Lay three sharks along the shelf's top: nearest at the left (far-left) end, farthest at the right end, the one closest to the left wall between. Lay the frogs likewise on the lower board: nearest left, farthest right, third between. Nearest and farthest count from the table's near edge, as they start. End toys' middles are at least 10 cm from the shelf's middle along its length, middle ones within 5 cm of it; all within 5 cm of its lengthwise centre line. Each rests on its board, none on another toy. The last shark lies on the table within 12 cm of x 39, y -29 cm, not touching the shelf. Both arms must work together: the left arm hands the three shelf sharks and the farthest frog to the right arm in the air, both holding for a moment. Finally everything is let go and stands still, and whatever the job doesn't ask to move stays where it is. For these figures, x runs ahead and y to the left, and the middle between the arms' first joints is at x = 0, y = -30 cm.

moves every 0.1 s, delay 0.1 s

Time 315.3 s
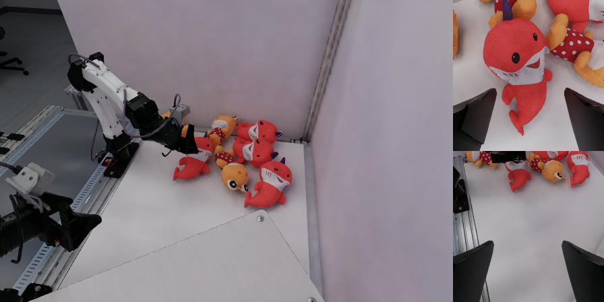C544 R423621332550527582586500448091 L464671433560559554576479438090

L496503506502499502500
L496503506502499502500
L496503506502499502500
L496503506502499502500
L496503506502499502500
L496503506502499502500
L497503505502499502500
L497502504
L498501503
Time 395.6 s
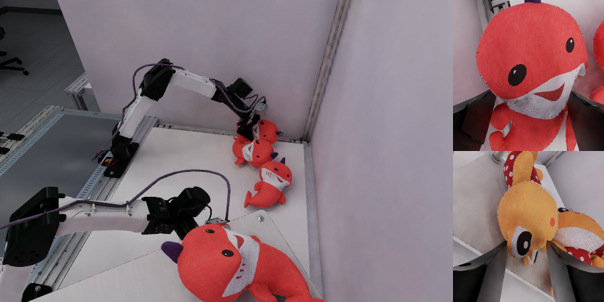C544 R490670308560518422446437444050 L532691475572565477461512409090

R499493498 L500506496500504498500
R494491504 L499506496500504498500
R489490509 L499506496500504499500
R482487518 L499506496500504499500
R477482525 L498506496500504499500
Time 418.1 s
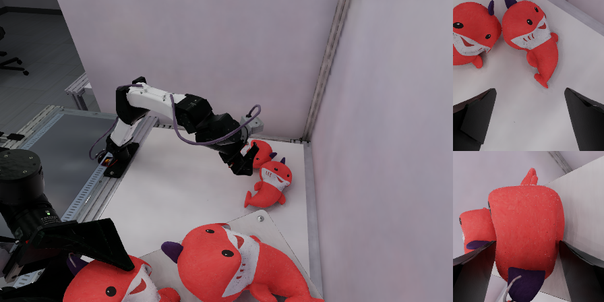C544 R457601282569517429441570460082 L516655396572562531543494410091

R500502501 L549543521497474479500
R500502501 L536536522499485487500
R500502500 L529526523500490491500
R500502500 L517514520501494495500
R500502500 L510506513502496496500
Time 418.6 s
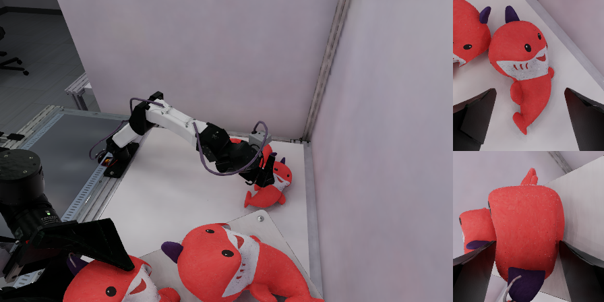C544 R457601282569517429441570460081 L531670399574550545561479423091

R500502501 L503505510503497499500
R500502500 L500507509504497501500
R500502500 L498508510505497502500
R500502501 L498508510505497502500
R500502500 L498506510505497502500
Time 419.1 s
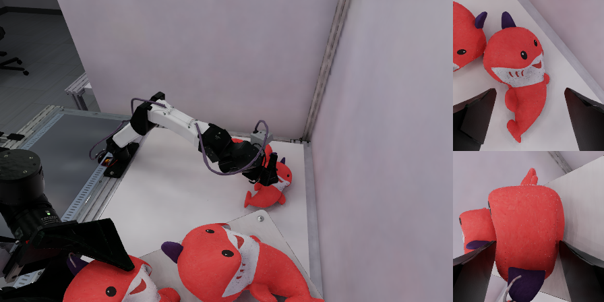C544 R457601282569517429441570460081 L533670400575548545561476424091

R500502500 L498504510504497501500
R500502500 L497504510504497501500
R500502500 L497504510504497501500
R500502500 L497504510504497501500
R500502501 L498504510504497501500
R500502500 L498504510504498501500
R500502501 L497504509504498502500
R500502501 L497505508504498502500
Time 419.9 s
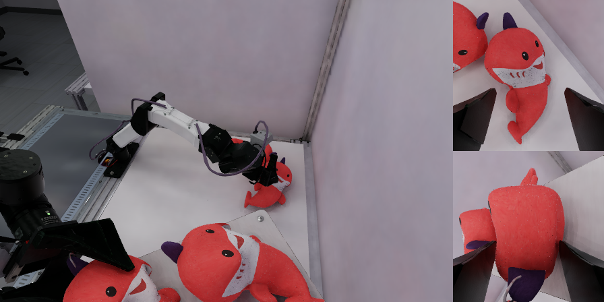C544 R457601282569517429441570460081 L533671400575548546561476425091

R500502501 L497504508504498502500
R500502500 L497504508503498502500
R500502501 L498504508503498502500
L498504508503499502500
L497504508503499502500
L497504508503498502500
L497504508503498502500
L498503508503499502500
L498503507503499502500
L498503507503499502500
R500502500500499501514 L500514507505497502500
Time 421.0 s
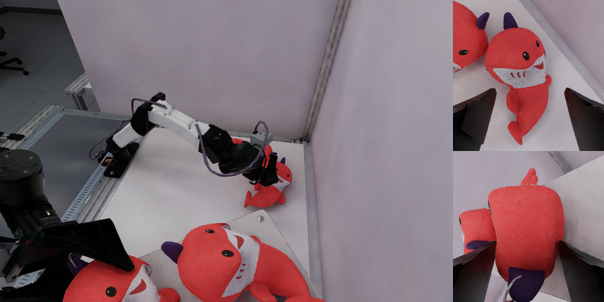C544 R457601282569517429441570460081 L533671400575547546561477425091

R500501500500499501510 L502524506507496502500
R500501500500499501510 L507539506507496502500
L511548505506497501500
R496498505 L511542505504497500500
R492497509 L510534505503498499500
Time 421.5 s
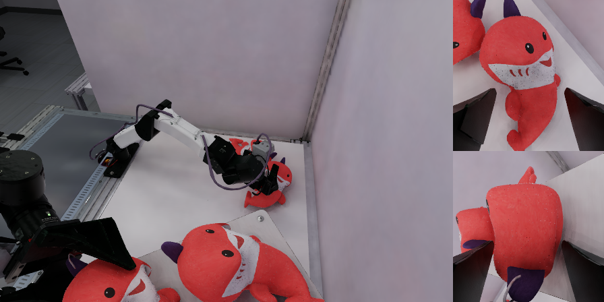C544 R456602282568518429440569460090 L535682400573547550563481425091

R484495517 L507526507503498499500
R475493522 L505522508503498500500
R465489529 L503516509503498501500
R457484531502502496500 L501512510504498501500
R457481526502504495500 L500508510504498501500
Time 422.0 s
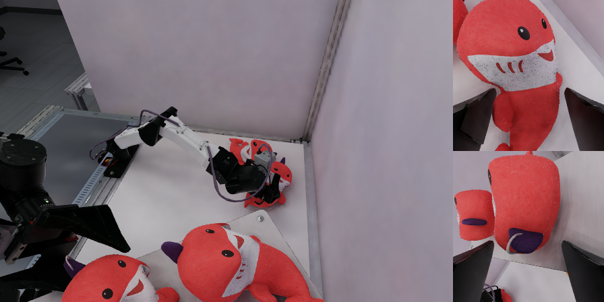C544 R450603291570520432439566457090 L537690399573546550563480425091

R461481519502505495500 L500504510504498501500
R470487508501507496500 L499505510504498502500
R479494505499507498500 L498506510504499502500
R484496501499506499500 L498506510504499502500
R487494499499504498500 L498506510504499502500
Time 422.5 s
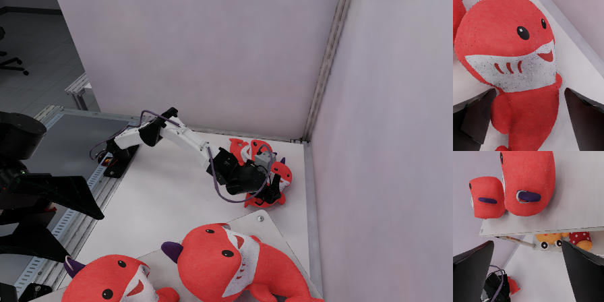C544 R440599300570520432440568459090 L538690399574546550563479426091

R490492496499503496500 L498505510504499503500
R492491496500503496500 L498504510504499503500
R495489496500502495500 L498504510504499503500
R496489498500502495500 L498504509504499502500
R498489499500501495500 L497504508504499502500
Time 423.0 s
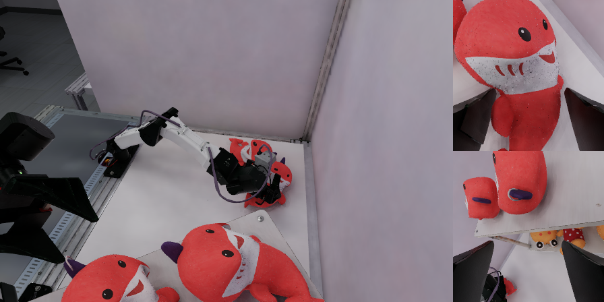C544 R437600300568521430438567460090 L538691400574545550564479426091

R499489499500501495500 L497504507503499502500
R500489500500501495500 L497503507503499502500
R499489500500501495500 L498502506503499502500
R500489500500501495500 L498503507503499502500
R500489500499501495500 L498502507503499502500
R500489500499501496500 L498502506503499502500
